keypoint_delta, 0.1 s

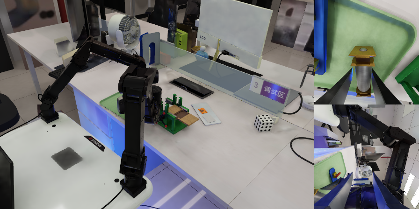R -143 576 965, -74 -1 67, 2 -100 0, 43. L -85 733 1063, -1 100 0, 89 1 -45, 40. Camera 754, 0 55 83, 100 0 0

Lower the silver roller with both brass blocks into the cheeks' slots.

R500500500500504500500495500 L498465504505500497496500500
